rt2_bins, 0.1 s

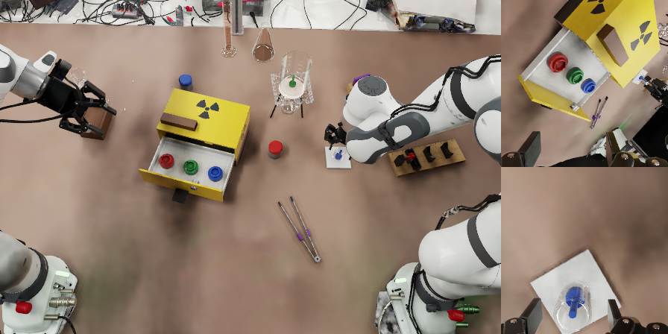R 421 -339 49, 0 0 -100, -49 -87 0, 66. L 371 341 272, -14 -75 -64, 54 -60 59, 65. Camera -198 -30 1184, 44 -1 -90, 2 -100 2

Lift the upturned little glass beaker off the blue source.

0 128 128 128 128 128 128 180 128 128 128 128 128 128 69
